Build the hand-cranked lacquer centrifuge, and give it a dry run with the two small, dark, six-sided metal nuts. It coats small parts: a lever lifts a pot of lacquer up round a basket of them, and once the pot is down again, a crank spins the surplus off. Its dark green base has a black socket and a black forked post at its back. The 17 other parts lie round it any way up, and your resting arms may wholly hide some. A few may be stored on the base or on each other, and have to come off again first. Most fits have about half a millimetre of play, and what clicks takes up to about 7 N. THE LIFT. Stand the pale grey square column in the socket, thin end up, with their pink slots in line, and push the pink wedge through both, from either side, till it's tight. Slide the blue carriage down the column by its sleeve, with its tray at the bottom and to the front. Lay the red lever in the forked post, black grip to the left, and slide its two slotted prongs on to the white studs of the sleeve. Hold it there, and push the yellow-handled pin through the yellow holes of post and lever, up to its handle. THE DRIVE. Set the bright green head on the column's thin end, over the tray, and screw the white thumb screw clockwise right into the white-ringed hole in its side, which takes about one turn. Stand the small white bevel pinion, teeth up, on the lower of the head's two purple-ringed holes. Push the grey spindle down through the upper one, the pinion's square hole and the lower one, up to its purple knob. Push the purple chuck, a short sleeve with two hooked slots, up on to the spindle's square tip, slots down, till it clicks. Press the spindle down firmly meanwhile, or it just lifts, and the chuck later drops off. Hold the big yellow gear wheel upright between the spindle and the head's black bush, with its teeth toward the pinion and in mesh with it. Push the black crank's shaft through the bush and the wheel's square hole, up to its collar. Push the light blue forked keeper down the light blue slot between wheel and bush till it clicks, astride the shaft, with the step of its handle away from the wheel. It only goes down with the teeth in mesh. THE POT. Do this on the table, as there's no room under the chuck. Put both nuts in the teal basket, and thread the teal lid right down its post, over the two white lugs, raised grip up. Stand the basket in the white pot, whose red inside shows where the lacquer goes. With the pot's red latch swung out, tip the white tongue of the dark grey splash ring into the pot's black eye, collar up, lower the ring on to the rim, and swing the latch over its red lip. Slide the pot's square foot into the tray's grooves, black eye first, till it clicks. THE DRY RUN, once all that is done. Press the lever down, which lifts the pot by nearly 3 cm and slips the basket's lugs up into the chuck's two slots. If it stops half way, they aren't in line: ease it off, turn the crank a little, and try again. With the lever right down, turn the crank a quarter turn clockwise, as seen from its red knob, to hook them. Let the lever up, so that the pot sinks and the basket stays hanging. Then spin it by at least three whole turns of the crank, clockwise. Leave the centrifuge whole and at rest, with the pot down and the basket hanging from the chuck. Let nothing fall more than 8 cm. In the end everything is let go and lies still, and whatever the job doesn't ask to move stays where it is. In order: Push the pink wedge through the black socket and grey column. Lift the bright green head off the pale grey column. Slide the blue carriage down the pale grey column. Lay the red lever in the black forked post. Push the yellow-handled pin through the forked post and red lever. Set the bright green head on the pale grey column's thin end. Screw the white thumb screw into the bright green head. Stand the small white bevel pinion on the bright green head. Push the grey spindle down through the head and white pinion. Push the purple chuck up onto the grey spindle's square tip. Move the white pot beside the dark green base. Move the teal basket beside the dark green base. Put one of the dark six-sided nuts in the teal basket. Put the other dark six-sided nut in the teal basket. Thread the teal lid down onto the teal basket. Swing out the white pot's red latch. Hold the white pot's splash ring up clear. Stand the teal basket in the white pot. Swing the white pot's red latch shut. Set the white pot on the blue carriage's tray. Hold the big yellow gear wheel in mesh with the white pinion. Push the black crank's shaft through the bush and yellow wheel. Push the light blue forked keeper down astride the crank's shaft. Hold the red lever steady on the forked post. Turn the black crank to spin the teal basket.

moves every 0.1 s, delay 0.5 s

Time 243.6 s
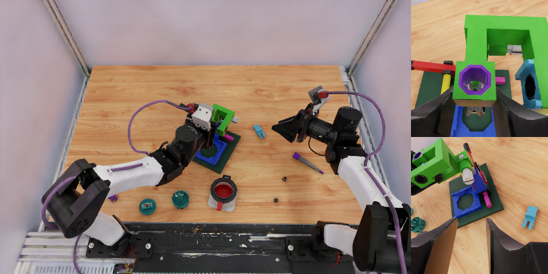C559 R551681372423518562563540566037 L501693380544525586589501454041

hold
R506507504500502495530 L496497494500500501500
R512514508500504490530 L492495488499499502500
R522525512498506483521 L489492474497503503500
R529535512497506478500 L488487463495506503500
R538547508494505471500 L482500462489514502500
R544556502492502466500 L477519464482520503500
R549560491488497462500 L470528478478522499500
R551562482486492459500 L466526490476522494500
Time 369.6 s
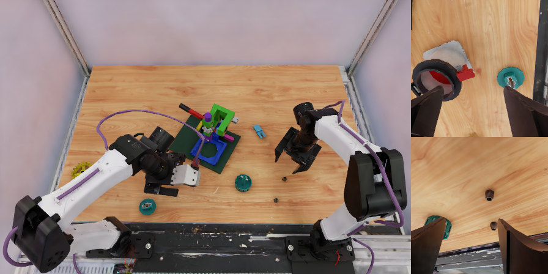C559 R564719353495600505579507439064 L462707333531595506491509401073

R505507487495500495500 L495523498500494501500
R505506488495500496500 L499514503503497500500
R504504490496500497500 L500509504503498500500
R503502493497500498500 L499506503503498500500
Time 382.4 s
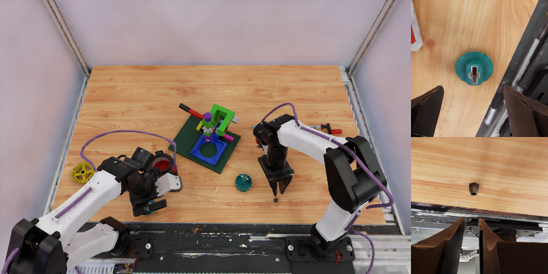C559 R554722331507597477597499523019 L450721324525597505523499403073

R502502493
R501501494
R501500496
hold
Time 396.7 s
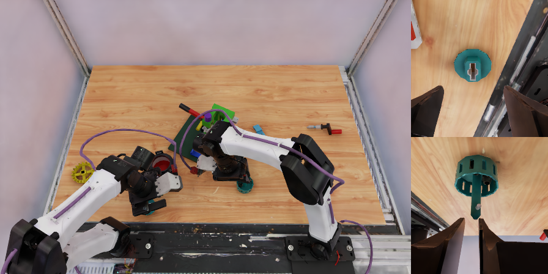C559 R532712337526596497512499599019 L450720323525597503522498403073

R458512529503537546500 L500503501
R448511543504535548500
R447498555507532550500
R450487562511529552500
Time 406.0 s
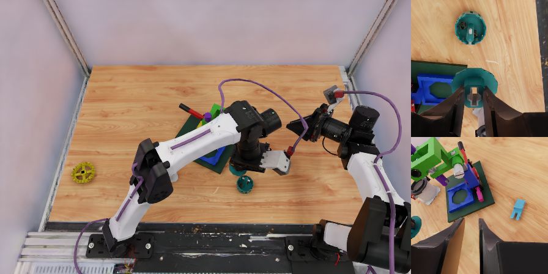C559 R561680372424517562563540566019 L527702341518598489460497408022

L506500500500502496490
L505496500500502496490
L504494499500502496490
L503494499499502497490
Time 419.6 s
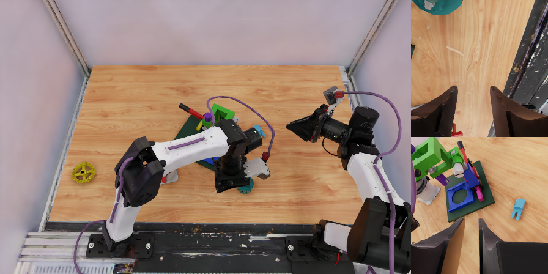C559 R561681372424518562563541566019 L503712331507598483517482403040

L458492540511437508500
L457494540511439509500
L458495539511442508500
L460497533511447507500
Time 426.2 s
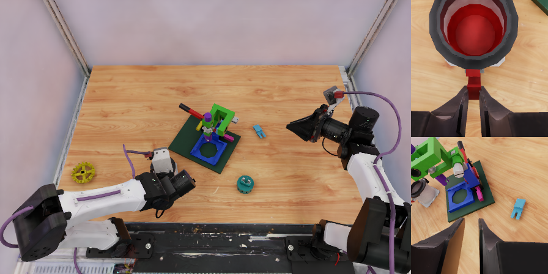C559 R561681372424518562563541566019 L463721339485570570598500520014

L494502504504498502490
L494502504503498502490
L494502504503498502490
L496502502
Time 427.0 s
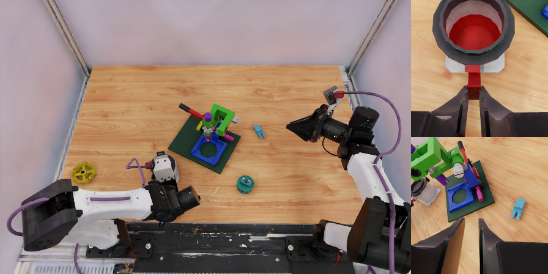C559 R561681372424518562563541566019 L463722341482557580597499522014

hold
hold
hold
hold
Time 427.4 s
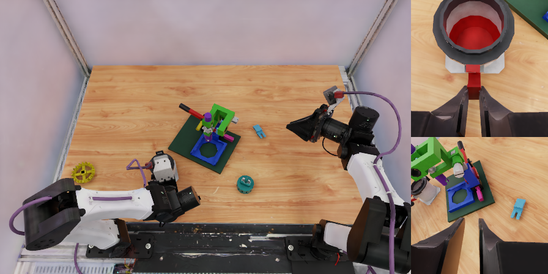C559 R561681372424518562563541566019 L462722341480555581597500524014

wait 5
L500500499499500500516
L500500500500500500516
L500500500500500500515
hold
hold
hold
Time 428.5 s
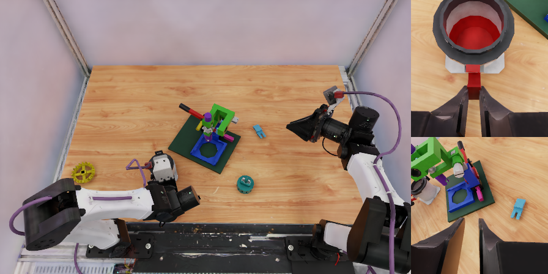C559 R561681372424518562563541566019 L462722342480555581597500524014

R492504499500499497540 L500494495500499501540
R485508497500499495540 L499488492500499501540
R475514492501497491533 L501477486499499501540
R468518488502496489506 L506467482500499499521
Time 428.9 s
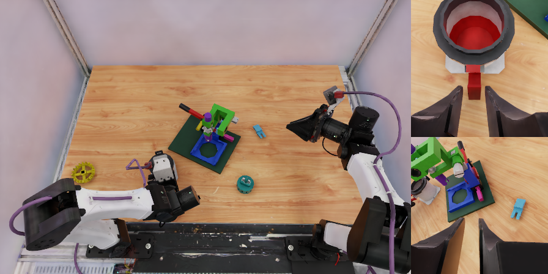C559 R561681372424518562563541566019 L462722342480555581597500524028

R462525480502494485500 L511461500500501497516
R459530475503493482500 L512460519500503497506
R458533468504491479500 L500461538502502498500
R459535463506490477500 L497459548504503500500
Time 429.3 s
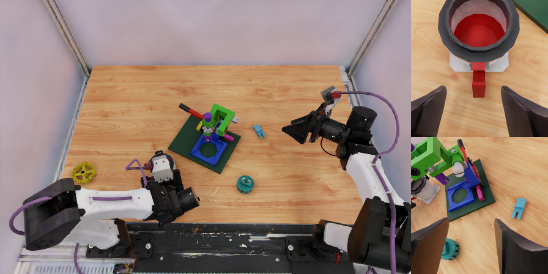C559 R557682372423520561563539567059 L461721340478556580597503524071

R467535462508489477500 L496460547506505500500
R473535462509489477500 L497459546508505501500
R482533466509490480500 L499474536509505500500
R486530469510491482500 L501487528508504499500
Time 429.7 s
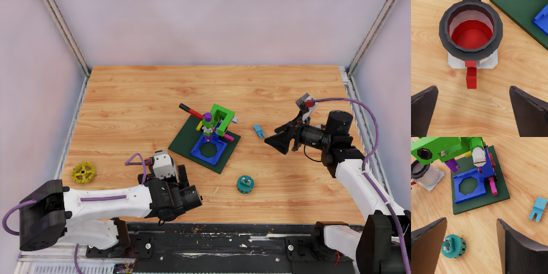C559 R542688363419529552559529576062 L463710342479557580597501525087

R492530479508494487500 L506498518507504498500
R496530487507496491500 L507506511504503498500
R500526497504499494500 L509502508504503497500
R500519503504500497500 L510498507504502496500
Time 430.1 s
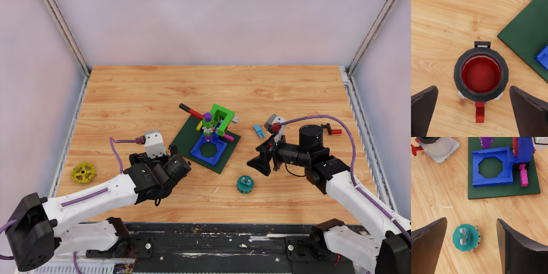C559 R529697348419543540548510587062 L456702355476553582596503527087

R498508506505500499500 L508496506503501496500
R498502506505500500500 L507496505503501496500
R498499505505499500500 L507496505503501497500
R498498504504499500500 L507496505503501497500
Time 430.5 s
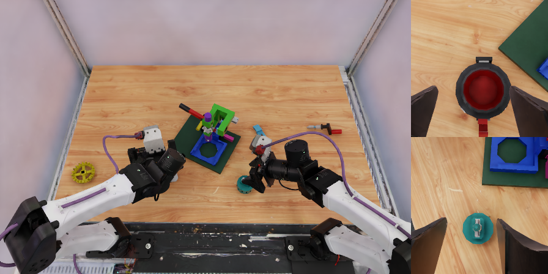C559 R528706341421549536543504590062 L456704357477551583597504525087

R498499503504499500500 L506496504502501497500
R498499503503499500500 L504498503
R498500502 L502499501
hold
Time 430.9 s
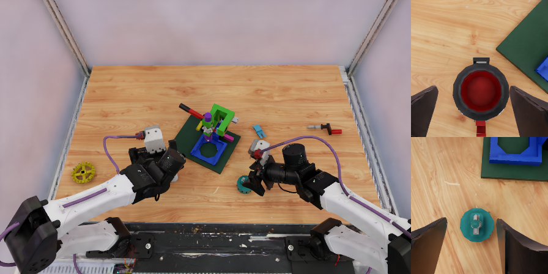C559 R528708342422550537544502590062 L457704358478550584597502524087

hold
hold
hold
hold
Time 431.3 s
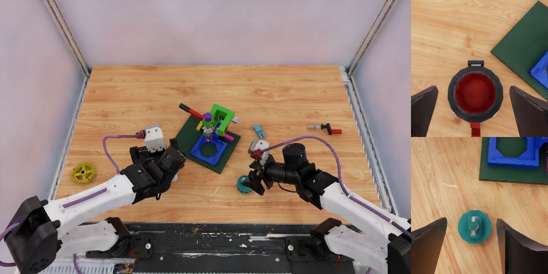C559 R527708343421549538543500590062 L458703359480549585597499523087

L499505500
L499511500
L499516500
L500517500
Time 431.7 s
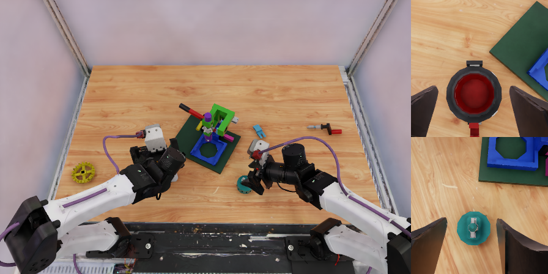C559 R527708343421549538543499590062 L458703359480549585597499523087

L502512501
L503509502
L503507502
L502509501
L501509501
L501509501
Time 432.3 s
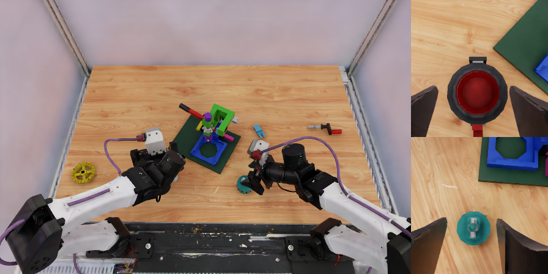C559 R527708343421549538543499590062 L457709358479550584597501523087

L502509501
L502507501
L502505501
L502502501
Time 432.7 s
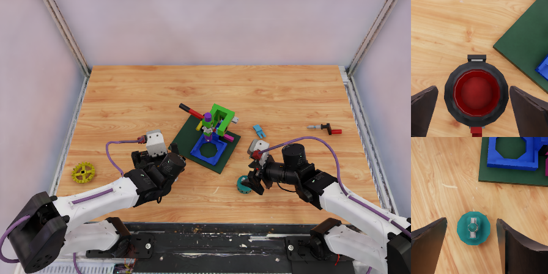C559 R527708343421549538543499590062 L457711358480550584597500523087

hold
hold
L500501500500500500465
L500501500500500500465
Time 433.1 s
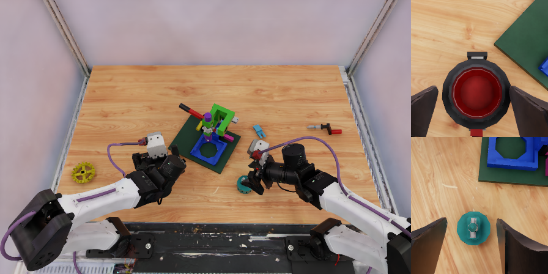C559 R527708343421549538543499590062 L457713358480550584597500523087

L500501500500500500475
L500501500499500501487
L500501500499500501487
L500501499499500500487
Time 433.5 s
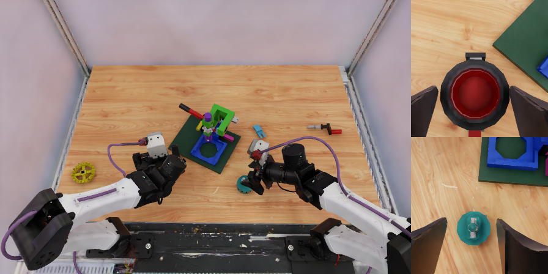C559 R527708343421549538543499590062 L458713359480549585597499523077

hold
hold
hold
hold
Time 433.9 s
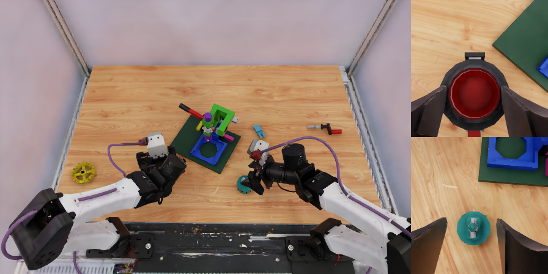C559 R527708343421549538543499590062 L458713359480549585597500523066

L500500500497500500490
L500499500494500499490
L500498500491500498490
L500497500490501498490
L499497500490501498490
L500497499490501498490
L501497497492501499490
L502498495495502499490
L502498493497502500490
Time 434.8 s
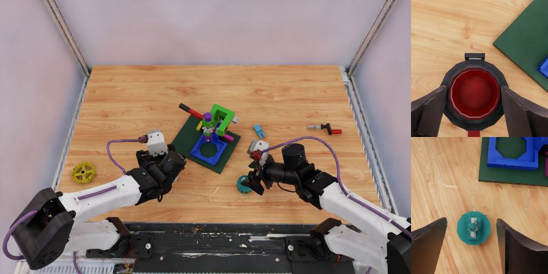C559 R527708343421549538543499590062 L458713359481556581597500524066

L503498492
L503498489
L503498488
L502497488
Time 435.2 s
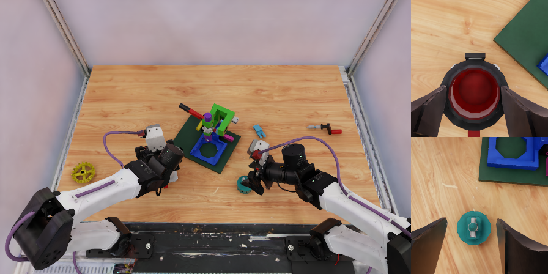C559 R527708343421549538543499590062 L458712359481561577597500524066

L502495489
L501493490
L501490491
L500491494
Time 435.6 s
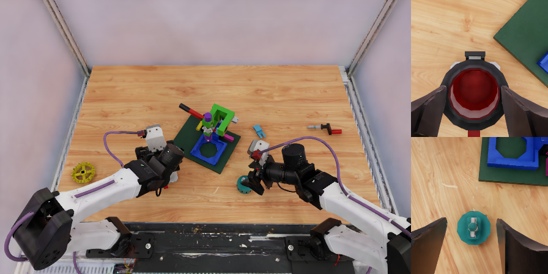C559 R527708343421549538543499590062 L458712358482562576597500524066

L500491497
L500492499
L501492500
L501492500503500499490
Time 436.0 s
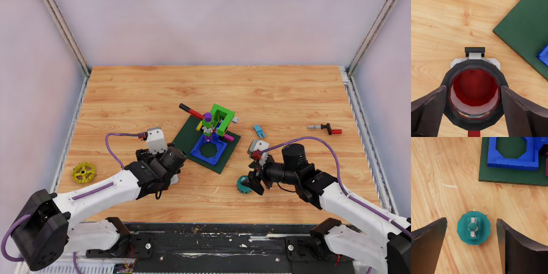C559 R527708343421549538543499590062 L459712355482563576597500523066

L501492500503500499490
L502492501503500499490
L501493503503499499490
L501494504503499500490
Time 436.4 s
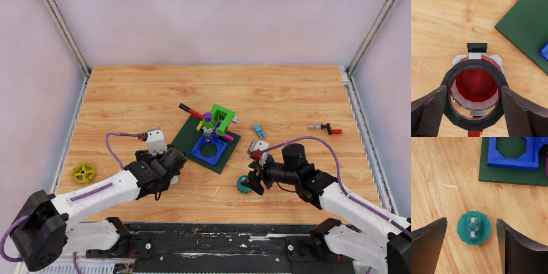C559 R527708343421549538543499590062 L458712354481564575597501523066

L501495504
L500496503
L499498502
L499499502
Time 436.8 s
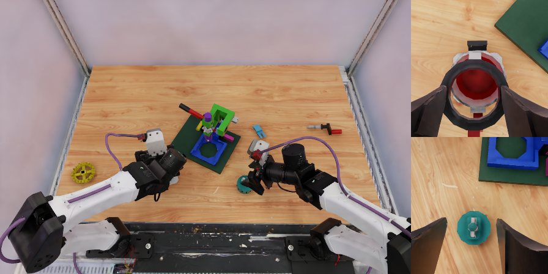C559 R527708343421549538543499590062 L458711354482564575597501522066

hold
hold
hold
hold
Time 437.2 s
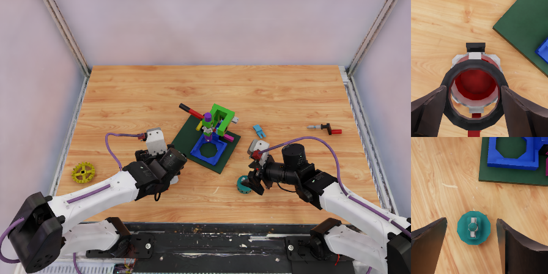C559 R527708343421549538543499590062 L459710354482562576597501523066

hold
R501505501500501500483
R501509502500501500483
R501513502500500500487
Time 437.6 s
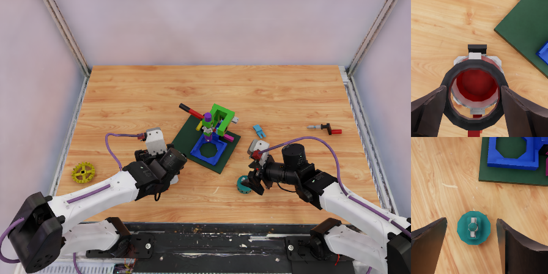C559 R527708343421549538543499590062 L458710354481562576597501523066

R499512504
R498504506
R498501507503500502500
R497499507504500502500
R498501506504500502500
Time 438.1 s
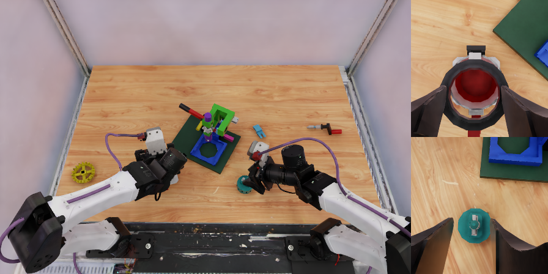C559 R528712342422551536543501590045 L459709355482561577597500523066

R498503505503500502500
R498503506504500502500
R498502507504500502500
R498500506504500502500
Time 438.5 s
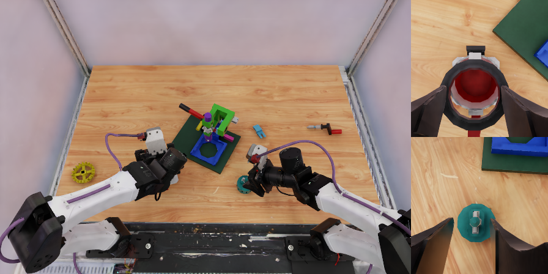C559 R528715342423552536543502590045 L459709355482561577597500523066

R498497506504500502500
R498494506504500502500
R498494506504500502500
R499495505503500502500
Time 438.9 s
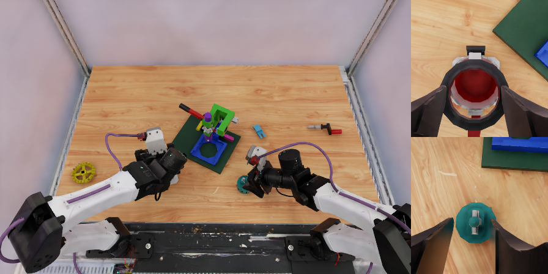C559 R528719341423553535543502590045 L459709355482561577597500523066

R499495505503500502500
R499496504
R499497502
hold
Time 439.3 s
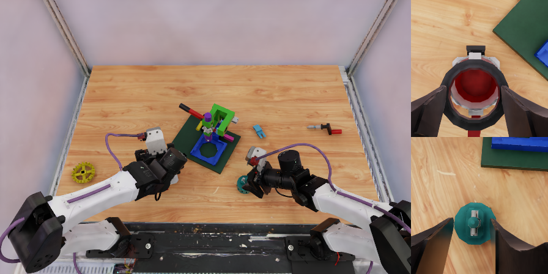C559 R528719342422552536543502590045 L459710355482562577597500523066

hold
hold
R500500499500500500460
R500500499500500500460
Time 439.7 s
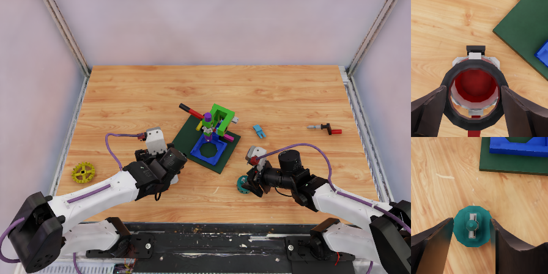C559 R527718343422550537543500590045 L459710355482562577597500523066

R500500500500500500467
R500500500500500500489
R500500500500500500489
R500500500500500500489
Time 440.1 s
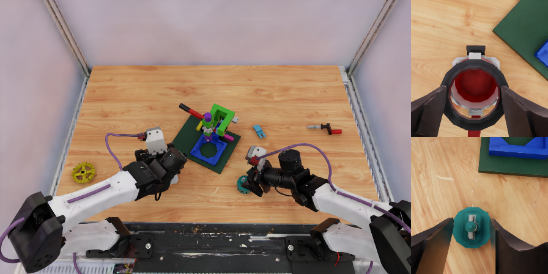C559 R527718343422550537543500590033 L459710355482562577597500523066

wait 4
R500493498499500499490 L500490500
R499485497498499499490 L499480499499500500490
R496468498499498499490 L494474503496501499490
R492452502500497500490 L489469507495502497490
R474440504503491502490 L475472512494503496490
R458439501503485502490 L465477513492504497490
R441450491500479501490 L458482513494506498490
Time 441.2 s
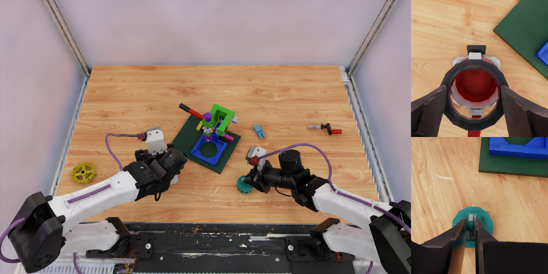C559 R528718342422550537543500590011 L458710354481562576597502523066

R433459486499476499490 L457483514496508498490
R429465482499476499490 L459486512500509498490
R428466480500476500490 L462489512504510499490
R428467492500481501490 L468493511506511500490
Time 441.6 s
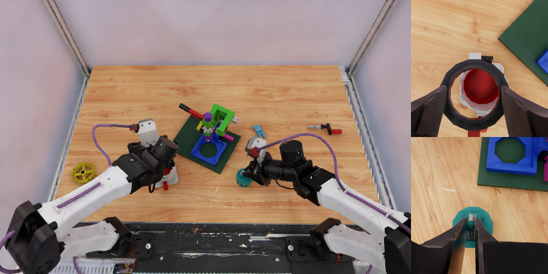C559 R522702345419548534538498593011 L450703358480566573596499527066

R429469504501487501490 L471497509507511501490
R431475519501493501490 L477496510508510502490
R434481526501497501490 L481493510509509502490
R439489528 L487490510509508502490
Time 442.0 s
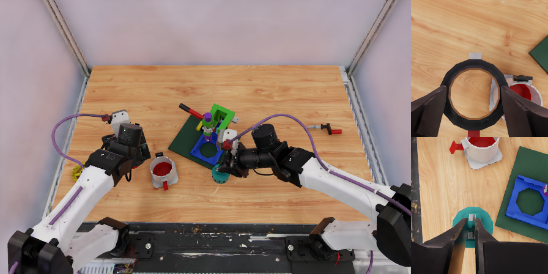C559 R500692341414549512513499599011 L433700361478569569595499531066

R443495527 L489488510509506502490
R449503522500501499490 L495488509508506501490
R454508518 L500489509507506501490
R468517511499502499490 L503489509506505500490
